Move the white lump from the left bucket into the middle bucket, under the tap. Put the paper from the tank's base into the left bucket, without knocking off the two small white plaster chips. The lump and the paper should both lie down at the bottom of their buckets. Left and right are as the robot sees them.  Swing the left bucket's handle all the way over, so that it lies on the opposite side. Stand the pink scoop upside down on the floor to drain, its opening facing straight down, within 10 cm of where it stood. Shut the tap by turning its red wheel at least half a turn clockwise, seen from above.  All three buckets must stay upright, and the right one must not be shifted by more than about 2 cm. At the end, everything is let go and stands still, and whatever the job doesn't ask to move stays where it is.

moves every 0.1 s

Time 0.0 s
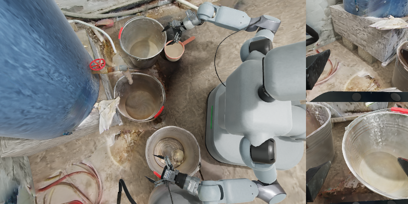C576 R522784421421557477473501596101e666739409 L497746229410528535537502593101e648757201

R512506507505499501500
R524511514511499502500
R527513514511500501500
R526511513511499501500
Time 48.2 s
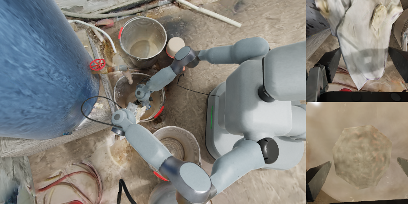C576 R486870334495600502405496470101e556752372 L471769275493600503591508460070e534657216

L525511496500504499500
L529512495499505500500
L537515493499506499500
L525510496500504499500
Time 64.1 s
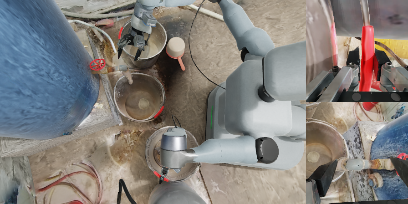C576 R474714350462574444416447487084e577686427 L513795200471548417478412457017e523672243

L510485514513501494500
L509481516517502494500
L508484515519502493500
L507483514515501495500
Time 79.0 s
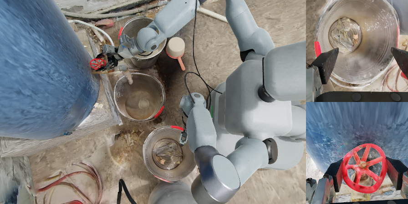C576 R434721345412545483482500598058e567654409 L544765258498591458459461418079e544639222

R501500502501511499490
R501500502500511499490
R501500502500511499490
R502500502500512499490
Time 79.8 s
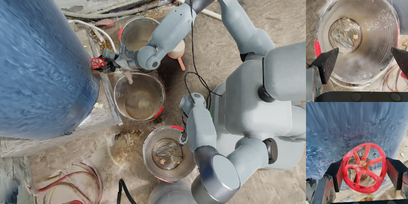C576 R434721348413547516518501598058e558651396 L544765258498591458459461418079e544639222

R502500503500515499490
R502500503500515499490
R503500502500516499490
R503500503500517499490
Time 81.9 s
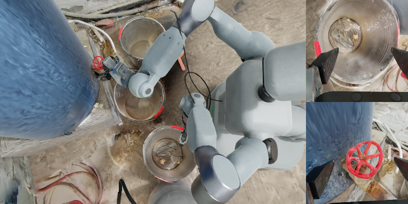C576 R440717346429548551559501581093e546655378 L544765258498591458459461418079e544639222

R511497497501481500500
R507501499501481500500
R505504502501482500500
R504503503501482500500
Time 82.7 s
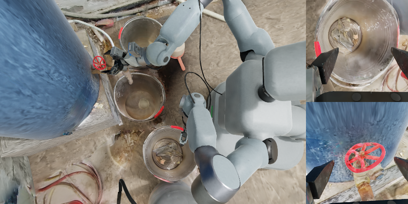C576 R443717346411545505506500600093e566656409 L544765258498591458459461418079e544639222

R502502505500482500500
R501501506500483501500
R501502506500483501500
R500502507500483501500
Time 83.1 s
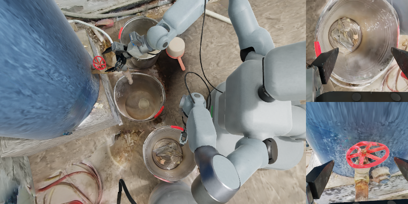C576 R444717347412544481478500598093e576660418 L544765258498591458459461418079e544639222

R498501509499483501500
R497500508499483500500
R496501510500484500500
R495502510500484501500
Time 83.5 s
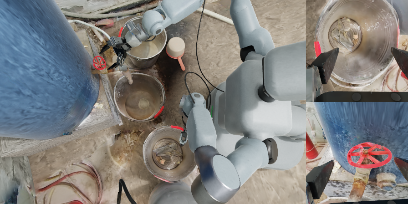C576 R444717347421543457452500588093e580663422 L544765258498591458459461418079e544639222

R495503510499484501500
R494502510499483501500
R493501510499483501500
R492500510499484501500
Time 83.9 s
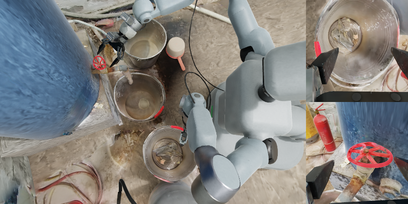C576 R444717349435541436430500571093e576666421 L544765258498591458459461418079e544639222

R492501510500484501500
R492501509500484501500
R490501507499484501500
R488503504499484501500
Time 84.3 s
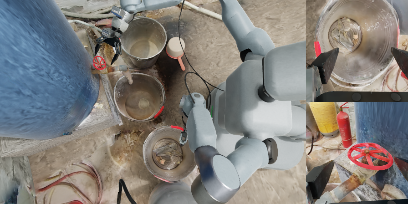C576 R444717349455540420413501550093e564670414 L544765258498591458459461418079e544639222

R488504503499484501500
R488503503499484501500
R488504501500492502500
R487504500
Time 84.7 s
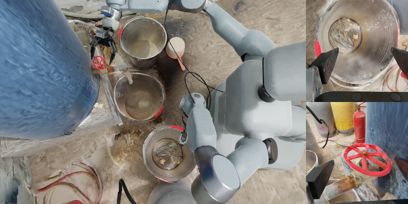C576 R441719348470539413406500533093e550678402 L544765258498591458459461418079e544639222

R494503497
R497504492
R498503494
R498503493500500500495
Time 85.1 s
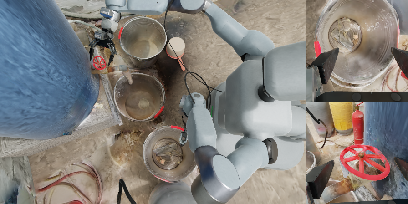C576 R439720347469539413406500534093e549679401 L544765258498591458459461418079e544639222

R498504493500500500495
R498504492
R499503495500500499460
R499502498500500500460
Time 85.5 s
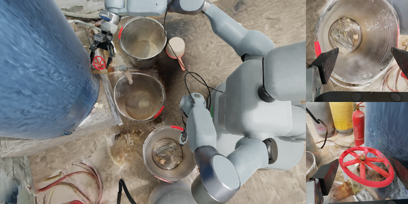C576 R439721344470539413406500533076e548679400 L544765258498591458459461418079e544639222

R499501500500500500460
R499501500500500500460
R499501501500500500460
R498501501500500500460
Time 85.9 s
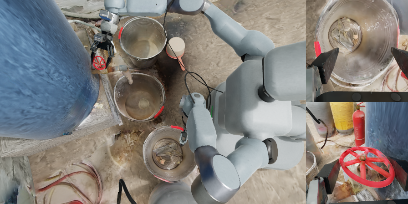C576 R439721344470539413405500533072e548679400 L544765258498591458459461418079e544639222

R499501501
R499501501
R499500500
R499501500
R499501500
R499500500
R499500500
R499501500
R499501500500504500506
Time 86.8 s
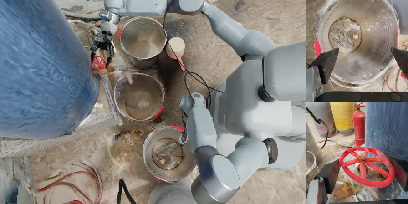C576 R439721344469539413406500533072e549678401 L544765258498591458459461418079e544639222

R499501500500507500500
R500501500501511500500
R500500502501513500500
R501500503501514499500
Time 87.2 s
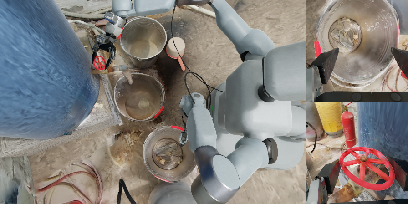C576 R438721344456539419412500548071e558672409 L544765258498591458459461418079e544639222

R500500503501514499500
R500500502501514499500
R500500502501514499500
R501500503501514500500
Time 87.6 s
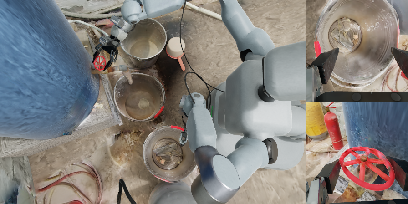C576 R438721344441541431424500565071e566667415 L544765258498591458459461418079e544639222

R501500503501514500500
R501500503501513499500
R501500503501513499500
R501500503501514499500
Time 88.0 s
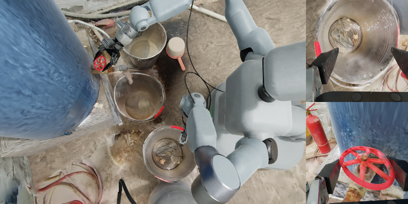C576 R438721344428542445439500579071e571665418 L544765258498591458459461418079e544639222

R501500502501514499500
R502499502501513499500
R502499502500513499500
R501499502500513499500
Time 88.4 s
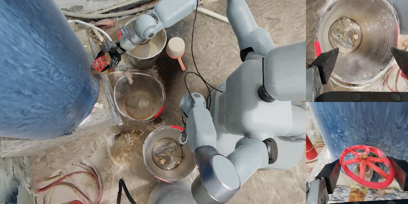C576 R438721345419543461457501590071e573663418 L544765258498591458459461418079e544639222

R501499502501513499500
R501499501501513500500
R500499501501514500500
R500499501500514499500
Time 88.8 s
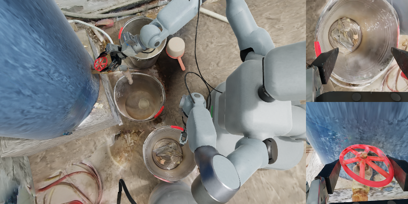C576 R438721346413545478476500597071e571661416 L544765258498591458459461418079e544639222

R500499501500513499500
R500499501500513500500
R500499501501514500500
R500499501501515499500
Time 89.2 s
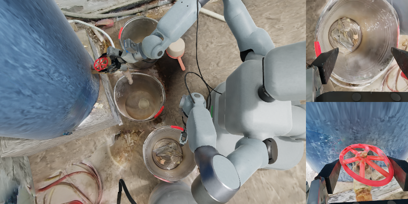C576 R438722346411546497497500600071e566658410 L544765258498591458459461418079e544639222

R500498501500515499500
R499498501500514500506
R498498501500514500500
R498498501499515499500
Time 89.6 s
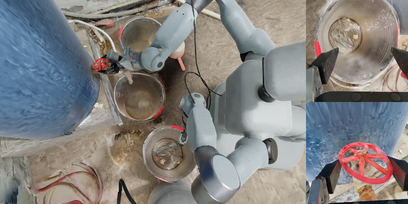C576 R438722346414548516519500598069e558657401 L544765258498591458459461418079e544639222

R498498501499516499500
R498497501500517500500
R498497501500517500500
R497497501499517500500
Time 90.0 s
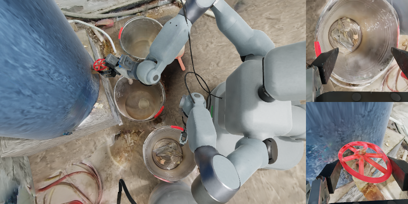C576 R439722347421549537542499591069e550656389 L544765258498591458459461418079e544639222

R497497501499517500506
R497497502499517500500
R497497502499516500500
R497497502499510501500
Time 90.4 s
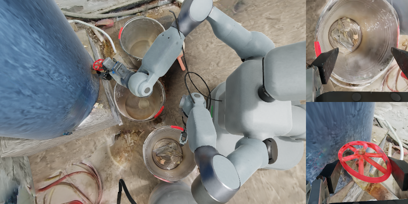C576 R439722347432550553561499579068e544657377 L544765258498591458459461418079e544639222

R496497502500503501500
R496497502
R497497502
R497497501
R497497501
R497497501
R497497501
R497497501500500501520
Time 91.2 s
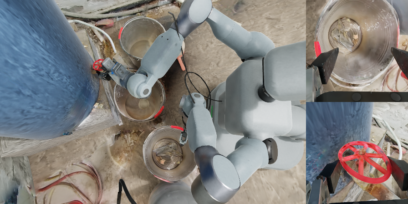C576 R438722347432550554562499578070e544657376 L544765258498591458459461418079e544639222

R497497501500500501520
R498498500500500501515
R499500499500500500505
hold
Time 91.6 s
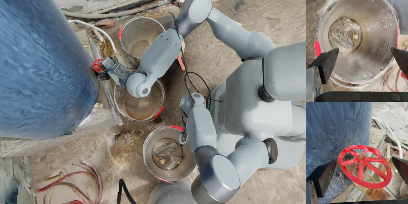C576 R438721348432549554563500578087e544657376 L544765258498591458459461418079e544639222

hold
hold
R516487487499497499507
R532473476498494498507
R538463469498492499512
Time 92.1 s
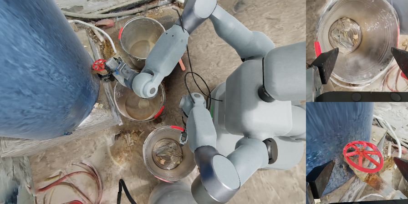C576 R446714341431552550559500581094e547652377 L544765258498591458459461418079e544639222

R538465470499492499509
R523480482500495499506
R507493494
R502502501
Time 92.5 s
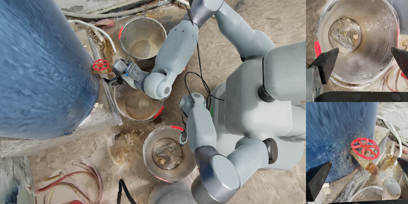C576 R453707335428553546554500584100e551647379 L544765258498591458459461418079e544639222

R501502502
R501502502
R500501501
hold
hold
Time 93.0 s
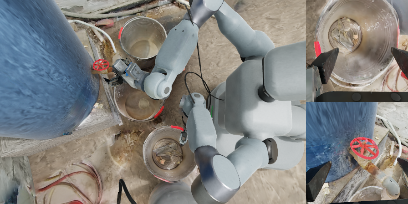C576 R453707335428553546554500584100e551647379 L544765258498591458459461418079e544639222

hold
hold
hold
hold
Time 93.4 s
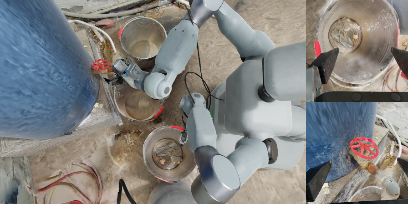C576 R453707335428553546554500584100e551647379 L544765258498591458459461418079e544639222

hold
hold
hold
hold
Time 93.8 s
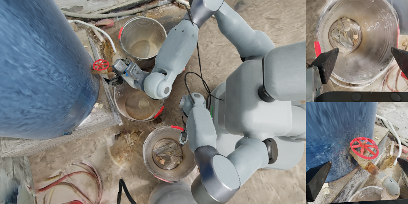C576 R453707335428553546554500584100e551647379 L544765258498591458459461418079e544639222

hold
hold
hold
hold
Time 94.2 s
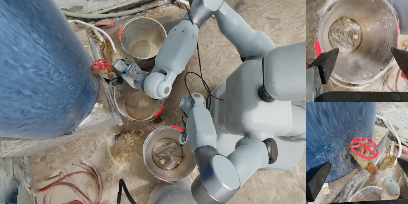C576 R453707335428553546554500584100e551647379 L544765258498591458459461418079e544639222

done
